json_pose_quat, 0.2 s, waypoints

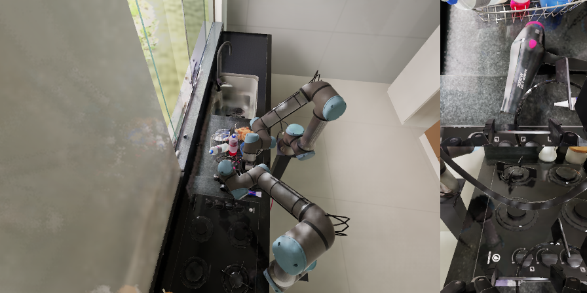R 310 45 430, 0 61 -79, 100 0 1, 70. L 429 36 431, 0 -22 -97, -100 0 0, 68. Camera 383 614 1640, 8 -57 -82, -99 -14 0
{"right": {"position": [0.310, 0.045, 0.430], "rotation": [0.228, -0.668, -0.670, -0.231], "gripper": 0.070}, "left": {"position": [0.429, 0.036, 0.431], "rotation": [0.081, 0.702, -0.703, 0.078], "gripper": 0.068}}

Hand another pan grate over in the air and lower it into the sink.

{"right": {"position": [0.309, 0.044, 0.431], "rotation": [0.229, -0.670, -0.668, -0.231], "gripper": 0.030}, "left": {"position": [0.430, 0.035, 0.432], "rotation": [0.081, 0.702, -0.703, 0.080], "gripper": 0.080}}
